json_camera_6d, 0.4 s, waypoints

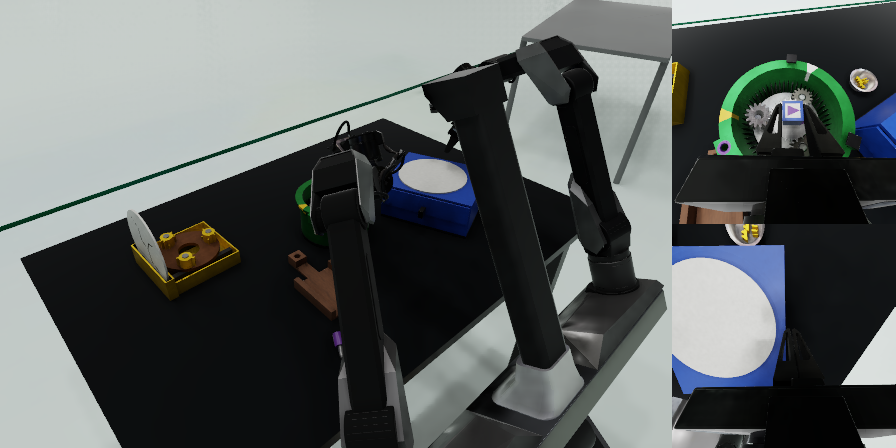R 296 -199 1239, -35 62 70, 45 -54 71, 0. L 5 -82 1097, -43 2 90, 86 -29 42, 24. Camera 694, 0 -81 -59
{"right": {"position": [0.296, -0.199, 1.239], "rotation": [-0.817, -0.570, 0.087, 0.455, -0.544, 0.705], "gripper": 0.000}, "left": {"position": [0.005, -0.082, 1.097], "rotation": [-0.267, -0.957, -0.109, 0.861, -0.288, 0.420], "gripper": 0.024}}

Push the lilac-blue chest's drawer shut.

{"right": {"position": [0.292, -0.196, 1.239], "rotation": [-0.817, -0.572, 0.080, 0.446, -0.536, 0.717], "gripper": 0.000}, "left": {"position": [-0.005, -0.075, 1.100], "rotation": [-0.263, -0.960, -0.096, 0.854, -0.278, 0.439], "gripper": 0.000}}
